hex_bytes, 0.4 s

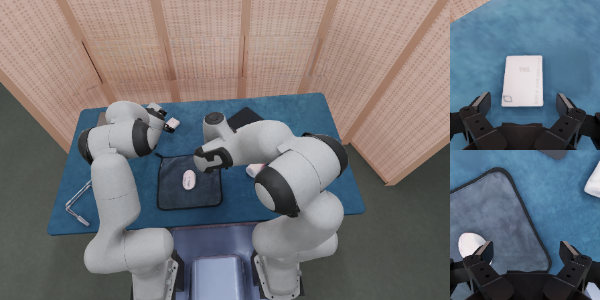R -39 1039 574, 0 100 -1, 93 0 -37, 85. L -318 1150 871, 32 84 43, 81 -1 -59, 85. Camera 1176, 0 85 53, 100 0 0

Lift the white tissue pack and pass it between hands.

8008008008008008000107FF7FE8118077FC80B787
